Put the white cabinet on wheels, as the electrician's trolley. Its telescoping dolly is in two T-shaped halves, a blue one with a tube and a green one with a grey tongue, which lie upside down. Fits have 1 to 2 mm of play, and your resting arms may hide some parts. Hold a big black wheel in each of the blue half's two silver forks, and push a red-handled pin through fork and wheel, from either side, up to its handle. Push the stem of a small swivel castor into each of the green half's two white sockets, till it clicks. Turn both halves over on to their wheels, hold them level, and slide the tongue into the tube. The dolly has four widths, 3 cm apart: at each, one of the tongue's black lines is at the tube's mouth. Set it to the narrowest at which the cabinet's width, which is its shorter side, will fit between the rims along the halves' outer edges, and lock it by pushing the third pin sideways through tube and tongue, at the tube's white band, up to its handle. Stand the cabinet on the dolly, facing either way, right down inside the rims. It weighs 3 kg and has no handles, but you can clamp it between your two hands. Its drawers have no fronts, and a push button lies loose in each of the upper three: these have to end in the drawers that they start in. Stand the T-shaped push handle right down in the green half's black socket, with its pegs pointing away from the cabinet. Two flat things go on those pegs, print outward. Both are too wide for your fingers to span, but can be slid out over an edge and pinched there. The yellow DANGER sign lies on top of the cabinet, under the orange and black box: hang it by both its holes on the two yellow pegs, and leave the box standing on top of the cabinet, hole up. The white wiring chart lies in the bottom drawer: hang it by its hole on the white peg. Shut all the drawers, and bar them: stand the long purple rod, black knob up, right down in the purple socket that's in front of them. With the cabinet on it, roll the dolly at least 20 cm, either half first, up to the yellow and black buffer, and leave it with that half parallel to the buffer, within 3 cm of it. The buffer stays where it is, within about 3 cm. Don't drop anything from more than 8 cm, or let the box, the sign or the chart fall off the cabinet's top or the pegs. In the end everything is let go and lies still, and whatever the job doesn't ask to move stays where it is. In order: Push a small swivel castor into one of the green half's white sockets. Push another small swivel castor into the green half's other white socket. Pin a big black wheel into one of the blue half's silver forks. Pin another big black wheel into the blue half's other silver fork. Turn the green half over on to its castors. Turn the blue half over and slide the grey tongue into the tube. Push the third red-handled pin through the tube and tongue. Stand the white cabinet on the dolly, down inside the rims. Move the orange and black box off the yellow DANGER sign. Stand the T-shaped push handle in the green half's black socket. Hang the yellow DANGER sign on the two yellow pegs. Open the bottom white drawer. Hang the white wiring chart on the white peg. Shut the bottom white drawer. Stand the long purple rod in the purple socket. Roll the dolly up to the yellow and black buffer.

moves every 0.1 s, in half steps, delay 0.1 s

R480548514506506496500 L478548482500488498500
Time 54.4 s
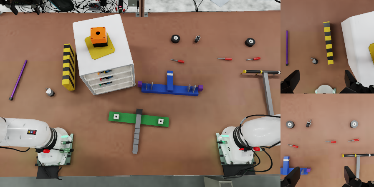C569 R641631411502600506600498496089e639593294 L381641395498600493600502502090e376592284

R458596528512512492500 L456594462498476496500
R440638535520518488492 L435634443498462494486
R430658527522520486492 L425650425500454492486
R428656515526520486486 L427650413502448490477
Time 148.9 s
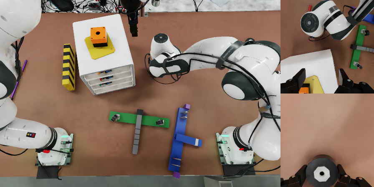C569 R524758386500600501552501414064e592621317 L496636371505600499506499400070e399604311

R510502498
R510502498
R510502498
R510502498
R510502498500498498525
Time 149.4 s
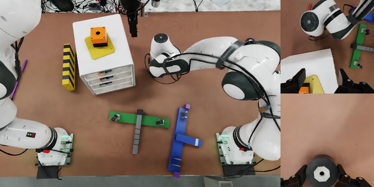C569 R524758386500600501552501414064e592621317 L496636371504600499506499400070e399604311

R510502498500498498525 L504498500
R510502498500498498525 L504500500
R508500498500498498518
R500492498500498500505
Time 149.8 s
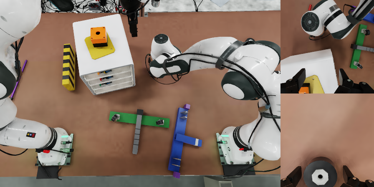C569 R526759386501600500552500415087e592621318 L496636371504600500506499400070e399604311

R496488498
R496486498
R496486498
R496488498
R496488498
R498490496
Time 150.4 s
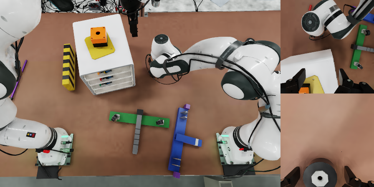C569 R526759387501600501552500415089e592621318 L496636371505600500506499400070e399604311

R498492496
R500468494
R504442494
R512408496498484500500
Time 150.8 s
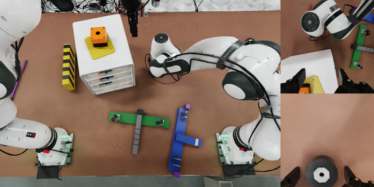C569 R525757387500600501553501415089e593620317 L496636371505600500506499400070e399604311

R522382500500468502500
R546386506502446504491
R568404511502432504491
R588432513502422504483 L516554496508482500500
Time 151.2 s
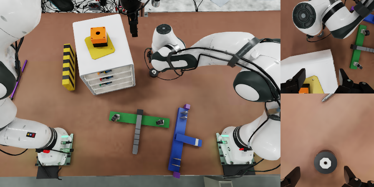C569 R526741388498600502568503427084e599613313 L496636371505600499506499400070e399603310

R596454513504418504492 L530608492518464500500
R596470515506418506485 L538656484528444500506
R594476515508416506493 L534680474536434502506
R590480519510416508487 L530682470540428498509
